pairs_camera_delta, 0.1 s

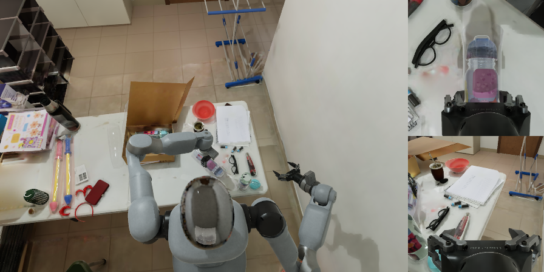R 438 173 1262, -39 -34 86, 87 -44 22, 102. L 37 180 1421, 14 53 84, -70 66 -29, 64. Camera 1404, -1 -45 -89

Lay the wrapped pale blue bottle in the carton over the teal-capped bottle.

L: position x=-35 y=-30 z=-24 rotation rx=+1.5 ry=-2.7 rz=+0.2 grip=-41
